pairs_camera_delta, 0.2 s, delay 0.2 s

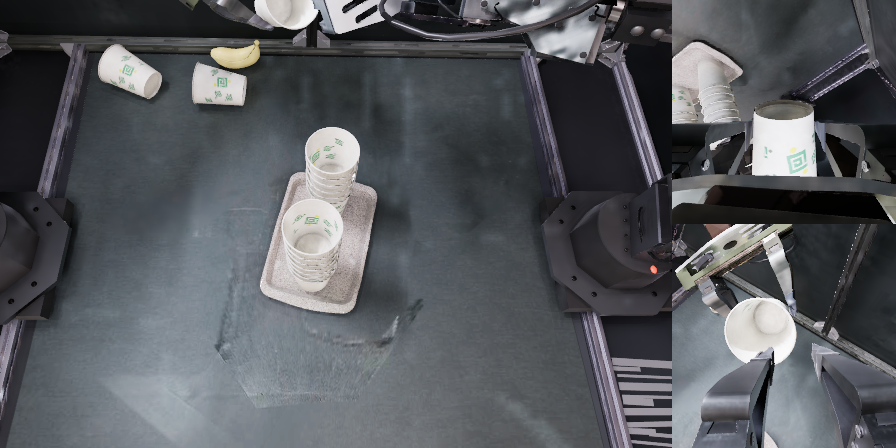R -5 -279 544, -57 -41 71, 76 -58 28, 29. L -77 -293 628, 72 49 49, 57 -82 0, 56. Camera 711, 5 -40 -92

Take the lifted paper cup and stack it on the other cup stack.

R: position x=-12 y=-12 z=+24 rotation rx=-0.5 ry=+0.7 rz=+0.3 grip=+1 | L: position x=+0 y=+0 z=-1 rotation rx=+0.0 ry=+0.1 rz=+0.0 grip=-10
